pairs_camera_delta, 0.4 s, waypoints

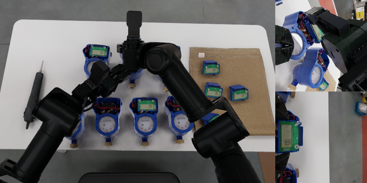R -9 -179 941, 2 -29 96, 100 4 -1, 71. L -37 -89 924, 61 -45 65, 71 67 -20, 0. Camera 958, 3 -33 -94

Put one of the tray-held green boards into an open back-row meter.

R: position x=-1 y=+7 z=+18 rotation rx=+0.1 ry=+0.2 rz=+0.0 grip=-11 | L: position x=-1 y=+2 z=+3 rotation rx=-0.5 ry=-0.2 rz=+0.1
